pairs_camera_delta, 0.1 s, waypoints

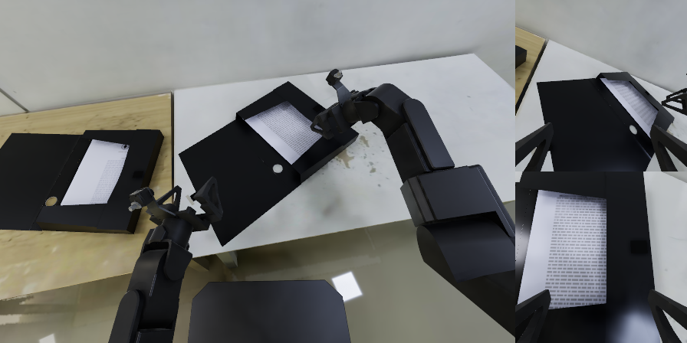R 193 -148 642, -39 -1 92, 76 -56 32, 100. L -136 34 493, 15 -75 65, 87 -21 -45, 99. Base. Camera 575, -1 -50 -86

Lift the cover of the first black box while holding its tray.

R: position x=-1 y=+1 z=+0 rotation rx=+0.1 ry=-0.2 rz=+0.6 grip=-1 | L: position x=+0 y=+0 z=+0 rotation rx=-0.1 ry=-0.3 rz=+0.0 | base forward=+16 left=-12 turn_left=-0.6
